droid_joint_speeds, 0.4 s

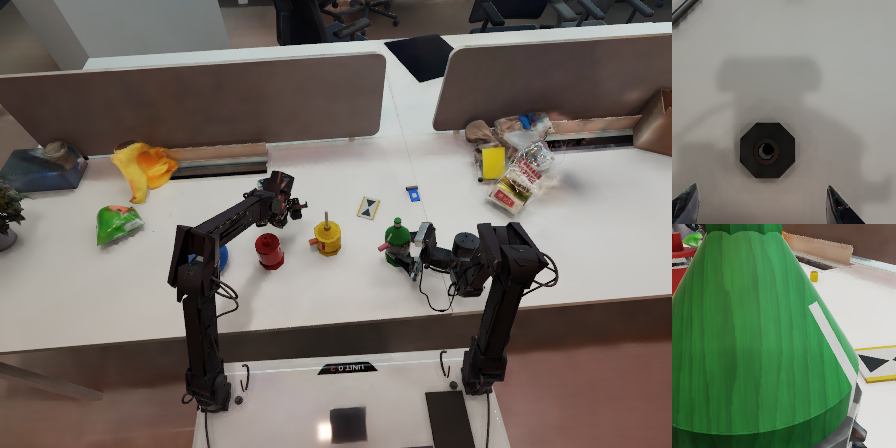R joints -2 111 26 71 -63 -14, 348 -169 69, 49 86 -13, 87 -49 -2, 68. L joints -21 116 87 -31 -16 -27, 479 166 67, 51 8 -86, 17 -99 1, 60. Camera -153 14 913, 57 -2 -82, -6 -100 -2

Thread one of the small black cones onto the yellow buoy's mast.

[0.01, -0.01, -0.01, 0.00, 0.01, 0.01, 0.70, 0.00, 0.00, 0.01, -0.01, 0.01, 0.02, 0.31]
